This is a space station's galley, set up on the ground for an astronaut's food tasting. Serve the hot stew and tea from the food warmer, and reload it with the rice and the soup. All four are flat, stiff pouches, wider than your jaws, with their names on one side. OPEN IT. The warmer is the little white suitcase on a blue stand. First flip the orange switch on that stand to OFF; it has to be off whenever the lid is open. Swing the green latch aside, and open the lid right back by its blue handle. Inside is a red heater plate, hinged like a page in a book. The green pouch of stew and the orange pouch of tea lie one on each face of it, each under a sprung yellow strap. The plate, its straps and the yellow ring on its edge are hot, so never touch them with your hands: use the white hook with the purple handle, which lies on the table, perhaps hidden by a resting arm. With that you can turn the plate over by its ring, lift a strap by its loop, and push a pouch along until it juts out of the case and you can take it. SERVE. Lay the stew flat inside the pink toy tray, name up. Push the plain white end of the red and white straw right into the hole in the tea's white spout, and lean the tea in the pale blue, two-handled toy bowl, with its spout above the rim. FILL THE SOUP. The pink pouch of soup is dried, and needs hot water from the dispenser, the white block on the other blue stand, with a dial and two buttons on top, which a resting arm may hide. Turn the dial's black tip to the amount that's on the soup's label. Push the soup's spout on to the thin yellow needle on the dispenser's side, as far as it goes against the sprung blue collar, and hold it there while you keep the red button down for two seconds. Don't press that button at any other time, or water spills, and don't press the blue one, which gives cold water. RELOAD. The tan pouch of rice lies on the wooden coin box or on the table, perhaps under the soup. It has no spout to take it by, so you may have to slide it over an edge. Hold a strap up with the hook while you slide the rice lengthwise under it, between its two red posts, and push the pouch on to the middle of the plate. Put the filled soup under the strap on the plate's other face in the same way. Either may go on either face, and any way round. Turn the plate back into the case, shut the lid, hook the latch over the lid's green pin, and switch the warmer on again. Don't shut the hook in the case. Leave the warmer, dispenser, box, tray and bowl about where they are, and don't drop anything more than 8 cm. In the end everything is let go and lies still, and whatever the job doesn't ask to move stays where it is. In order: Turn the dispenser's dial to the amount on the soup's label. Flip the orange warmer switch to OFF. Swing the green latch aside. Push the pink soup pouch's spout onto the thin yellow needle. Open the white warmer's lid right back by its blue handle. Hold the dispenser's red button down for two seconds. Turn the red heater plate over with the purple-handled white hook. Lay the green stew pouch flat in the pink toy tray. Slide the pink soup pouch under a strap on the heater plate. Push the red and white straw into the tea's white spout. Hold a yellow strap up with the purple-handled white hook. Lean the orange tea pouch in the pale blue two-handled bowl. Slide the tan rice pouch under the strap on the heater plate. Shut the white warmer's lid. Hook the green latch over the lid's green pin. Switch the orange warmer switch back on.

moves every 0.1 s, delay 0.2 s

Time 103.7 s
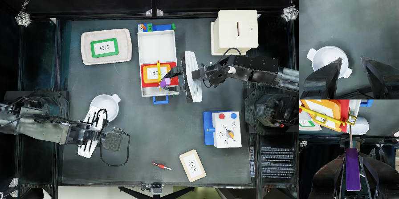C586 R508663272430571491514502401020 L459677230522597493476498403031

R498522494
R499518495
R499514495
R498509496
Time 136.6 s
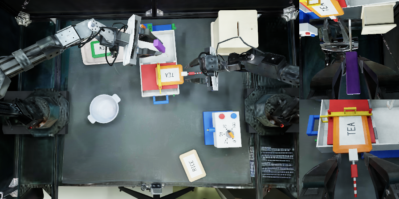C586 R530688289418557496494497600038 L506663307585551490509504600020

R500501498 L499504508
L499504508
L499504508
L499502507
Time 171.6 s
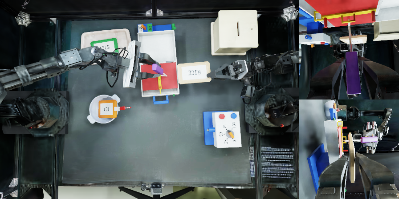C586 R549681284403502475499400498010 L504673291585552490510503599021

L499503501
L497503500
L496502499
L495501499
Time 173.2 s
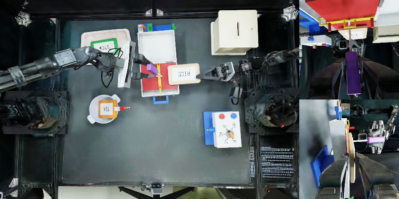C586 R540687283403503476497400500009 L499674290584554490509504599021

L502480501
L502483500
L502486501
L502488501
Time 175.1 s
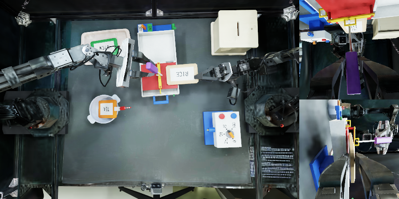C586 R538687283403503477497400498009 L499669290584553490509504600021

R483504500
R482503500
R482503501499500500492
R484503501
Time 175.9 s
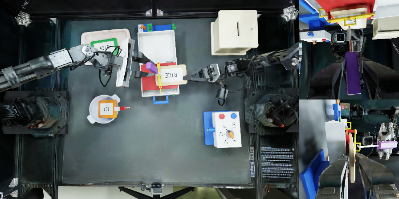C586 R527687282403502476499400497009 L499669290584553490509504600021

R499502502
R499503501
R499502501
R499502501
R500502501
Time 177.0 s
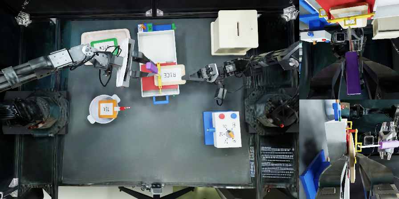C586 R526688283403502476499400498009 L499669290584553490510503599021

L502509501
L501509501
R500501500501500501518 L501508501
R500500500501500501518 L501508501
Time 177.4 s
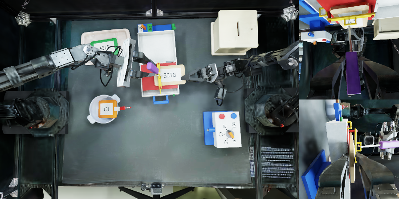C586 R526688283403502476498400499009 L500669290584553489510504599021

R500499500500500501513 L501508501
R500498500 L500507501
R500498500 L500506501
L500504500
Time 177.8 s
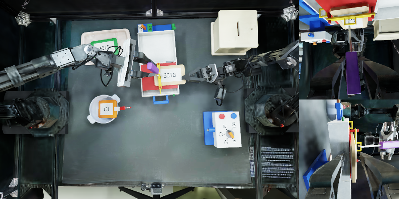C586 R526689283403502476498400499026 L500670290584553489510505599021

L500503500
R504499500 L502502500
R507499501 L503502500
R517499501 L508501500
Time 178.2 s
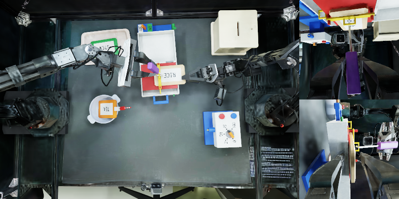C586 R526689283403501476499400498026 L500671291584554489510505599021

R526498502 L512500499500502500490
R537494503 L516495497502504499490
R544489502 L519491496504506498490
R546485502 L521484493512514497490
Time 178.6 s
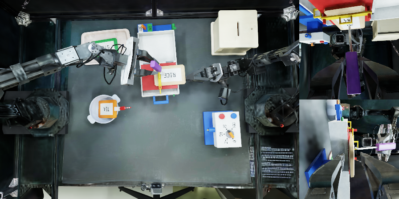C586 R532688283403501475500400498026 L503671292584554490510504599021

R544484500 L522479492518520496490
R533488498 L522479491527529495490
R524491497 L521482490534535495490
R513496496 L520494489537538495490
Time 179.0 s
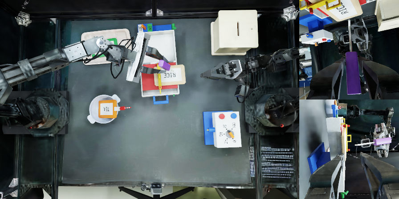C586 R546683285403501476500400497026 L511664293584553484527486595021

R506498497 L519502489537539494490
R503499497 L518516490536538494490
R502499497 L518525490535537495490
R502500497 L516532491528531496490
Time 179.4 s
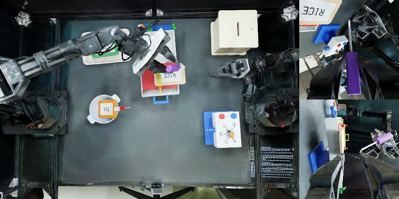C586 R550682285403501476500400497026 L521661291577558472561446558021

R502500498 L512535491522525496490
R502500499 L508532493513515498490
L504526495507507499490
L503517495503503499490
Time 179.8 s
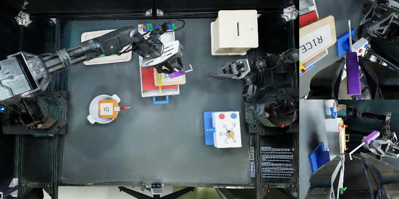C586 R551682285403501476500400498026 L527672288568565467572431513021

L500512495
L499507494
L498503494
L499501494
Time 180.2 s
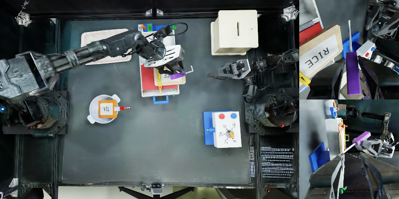C586 R551682285403501476500400498026 L528677288568566467571430508020

L498501494
L498501494
L499500495
L500497496
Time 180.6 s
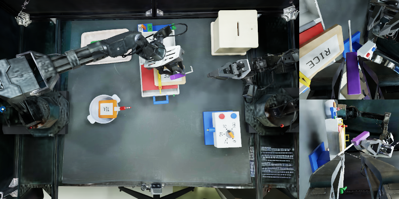C586 R551682285403501476500400498026 L528678287568566467571430508020

L500497498
L500497500
L500497501
L500497501
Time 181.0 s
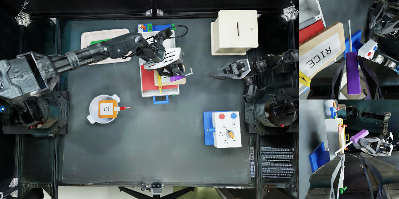C586 R551682285403501476500400498026 L528679286567566467572431507020

L500497501
L500497501
L500497501
L500498501
L500498500
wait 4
L495498499
L489496500
L485495499499499501490
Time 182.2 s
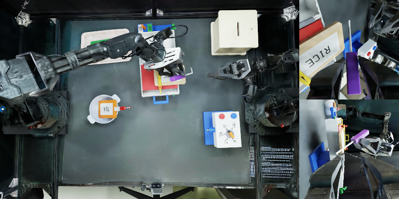C586 R551682285403501476500400498026 L528678286567566467572430507021

L483496500
L481498502498497502490
L481499504498497502490
L481500503498497502490
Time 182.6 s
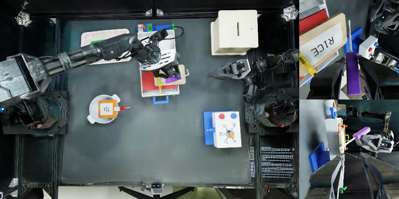C586 R551682285403501476500400498026 L523676284567566467572431507021

L481503503498497503490
L482503504499497503490
L483506504498497503490
L488507505498498503490
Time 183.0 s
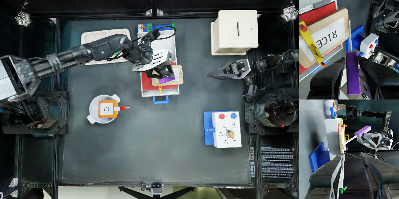C586 R551682285403501476500400498026 L518674284567566467572431509020

L493507505499498503490
L496507505
L497507504
L497507503
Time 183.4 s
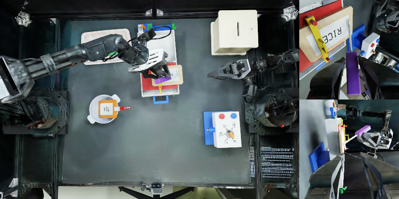C586 R551682285403501476500400498026 L515674284567567468573432510021

L497507503
L497507503
L498507504
L498506504
L498506504
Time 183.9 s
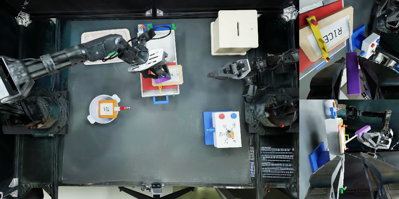C586 R551682285403501476500400498026 L515674284567567468573432510020

L498506504
L499505503
L499505502
L499505502
L499505502
L499505502
L499505502
L499505501
L499505501
L499505501
L499505501
L499505501
L500505500
L499501500500500500490
L499497500
L498494500501500499490
L498491500502500498490
L499491499
L501492498
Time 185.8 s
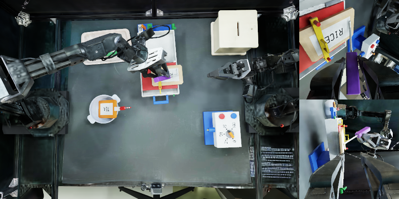C586 R551682285403501476500400498026 L514674285567567468573433512020

L512492498501502497490
L522494498502503496490
L530497498502504496490
L532501496501504496490
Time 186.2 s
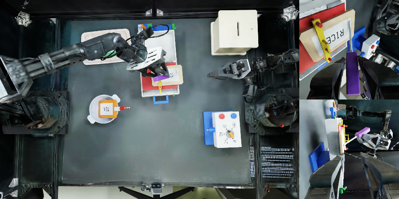C586 R551682285403501476500400498026 L514674286567567469573433511020

L525507492500504498490
L518508490500504499490
L513502488500504499490
L509497487500504499490
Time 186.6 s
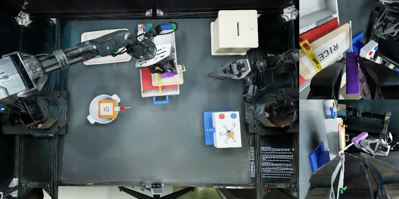C586 R551682285403501476500400498026 L521678289567567469573432511020

L507496487500504499490
L506495487501503498490
L501494487500503499490
L495493486
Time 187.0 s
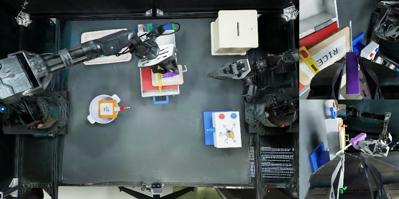C586 R551682285403501476500400498026 L523679289567567468573432510020

L488493487499501500490
L483492488499500501490
L483493489
L484494492
